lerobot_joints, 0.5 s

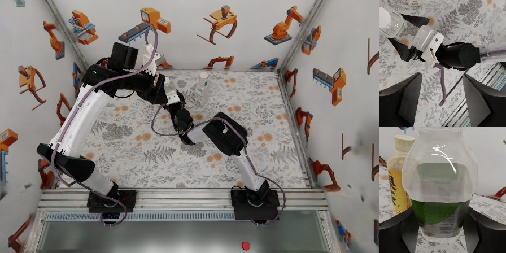R joints 49 130 69 77 31 -19, 456 61 159, 94 27 22, 23 -95 19, 55. L joints -27 91 109 -65 23 4, 307 82 330, 39 -65 -65, -68 -68 27, 59. Camera -168 -19 944, 49 -1 -87, -1 -100 1
{"right_j1.pos": 48.9, "right_j2.pos": 130.4, "right_j3.pos": 68.8, "right_j4.pos": 76.6, "right_j5.pos": 31.2, "right_j6.pos": -18.6, "right_grip.pos": 57, "left_j1.pos": -26.8, "left_j2.pos": 90.6, "left_j3.pos": 109.1, "left_j4.pos": -64.6, "left_j5.pos": 22.7, "left_j6.pos": 3.9, "left_grip.pos": 62}

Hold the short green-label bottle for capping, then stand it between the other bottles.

{"right_j1.pos": 43.8, "right_j2.pos": 141.2, "right_j3.pos": 82.3, "right_j4.pos": 65.9, "right_j5.pos": 39.0, "right_j6.pos": -5.1, "right_grip.pos": 53, "left_j1.pos": -26.3, "left_j2.pos": 88.2, "left_j3.pos": 108.9, "left_j4.pos": -68.0, "left_j5.pos": 23.1, "left_j6.pos": 3.3, "left_grip.pos": 63}
